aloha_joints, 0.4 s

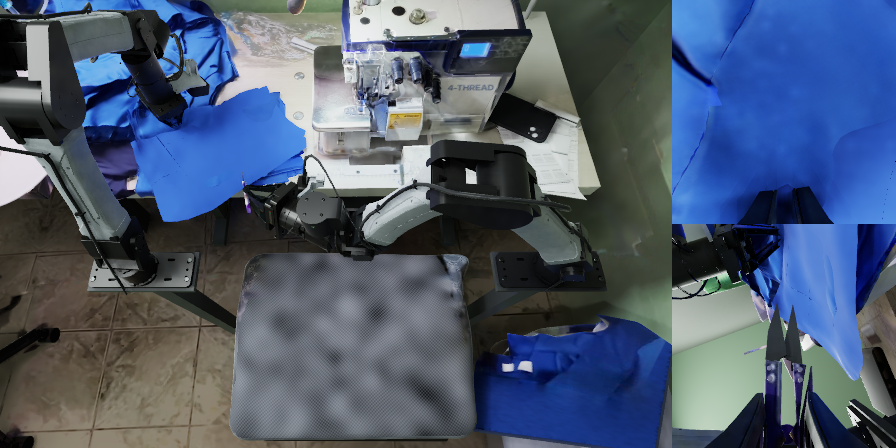R joints 84 134 70 56 25 111, 129 180 83, 51 85 -12, -32 6 -95, 22. L joints -3 111 76 -58 -1 44, 340 384 30, -4 2 -100, -74 -68 2, 8. Camera -218 8 748, 39 1 -92, 0 -100 -1
[-0.056, 1.940, 1.333, -1.005, -0.011, 0.774, 0.09, 1.473, 2.337, 1.227, 0.974, 0.443, 1.933, 0.22]

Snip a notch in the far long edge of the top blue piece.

[-0.074, 1.848, 1.448, -1.183, -0.007, 0.769, 0.00, 1.473, 2.337, 1.227, 0.974, 0.443, 1.933, 0.22]
